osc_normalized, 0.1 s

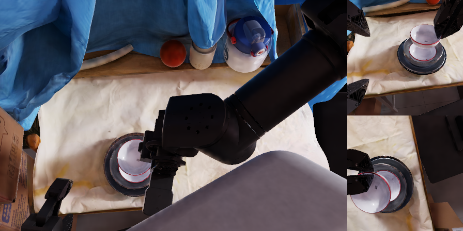R 297 38 111, 7 18 -98, 38 90 19, 4. L 255 228 147, 54 -22 -81, -75 30 -59, 80. Camera 150 26 889, 29 -8 -95, -25 -97 0

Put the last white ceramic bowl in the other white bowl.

[-0.013, 0.011, 0.000, 0.010, -0.004, 0.007, 1.00, 0.000, 0.000, 0.000, 0.000, 0.000, 0.000, -0.72]
